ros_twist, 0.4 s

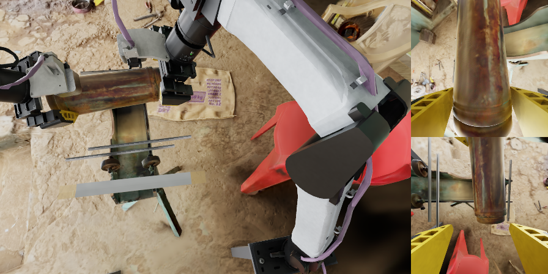R 386 -40 945, 20 44 -87, 97 7 25, 94. L 397 167 898, 41 -48 -78, -90 -9 -42, 84. Camera 55 -50 1278, 46 -15 -88, -17 -98 8

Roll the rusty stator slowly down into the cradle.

right_twist: {linear: {x: 0.000, y: 0.001, z: 0.002}, angular: {x: 0.00, y: 0.00, z: 0.00}}
right_gripper: {position: 0.094}
left_twist: {linear: {x: -0.031, y: -0.003, z: 0.003}, angular: {x: 0.08, y: -0.56, z: -0.01}}
left_gripper: {position: 0.044}
